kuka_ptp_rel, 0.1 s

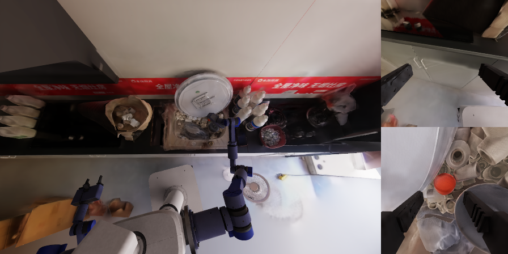R joints -63 58 105 -101 38 91 45, 608 -527 18, 44 8 -90, -69 -61 -39, 50. L joints 108 91 -74 -139 22 48 -14, 349 428 114, 85 1 -53, 1 -100 0, 82. Base. Head -28 47. Camera 281 -251 1050, 28 -7 -96, -24 -97 0

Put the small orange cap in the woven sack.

R: PTP_REL {A1 0.00, A2 0.25, A3 -0.24, A4 0.94, A5 -0.35, A6 -0.96, A7 -0.38}
R: GRIP(48.9)
